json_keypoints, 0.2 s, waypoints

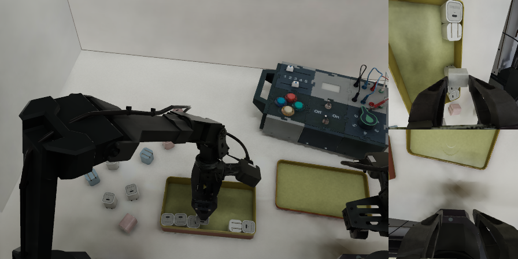R 108 -297 146, 2 0 -100, 2 -100 0, 52. L 181 27 81, -41 6 -91, -91 9 41, 34. Camera -110 44 820, 57 0 -82, 0 -100 0
{"right": {"points": [105.5, -296.6, 266.2, 107.2, -260.4, 146.2, 108.7, -332.8, 146.2]}, "left": {"points": [229.7, 20.0, 190.1, 156.5, 29.1, 91.8, 205.3, 24.4, 69.7]}}

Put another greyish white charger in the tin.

{"right": {"points": [105.6, -296.7, 263.1, 105.0, -260.6, 143.1, 106.4, -332.5, 143.0]}, "left": {"points": [231.5, 14.7, 195.4, 165.9, 21.8, 93.2, 202.3, 17.8, 77.4]}}
